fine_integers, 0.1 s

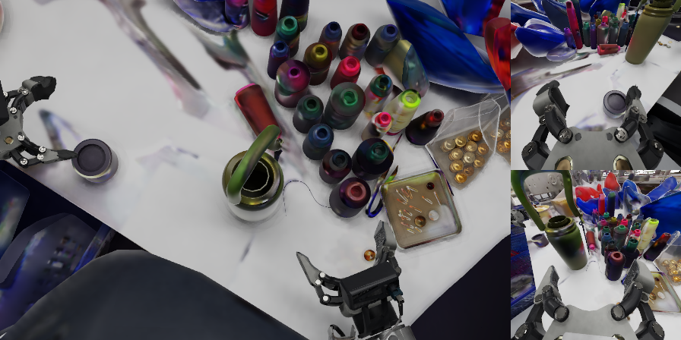R 318 -79 153, 61 78 -14, 78 -63 -7, 120. L 267 364 123, 74 -64 -23, -66 -75 -1, 107. Camera 198 -12 1013, 16 9 -98, 50 -86 0
31769,-7897,15334,-18282,-8113,-15332,12020,26730,36410,12311,20365,-7687,16140,10684

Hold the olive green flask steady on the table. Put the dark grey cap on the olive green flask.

30927,-5454,14801,-17300,-8652,-15331,12020,24623,36627,10051,19985,-8011,15830,10662
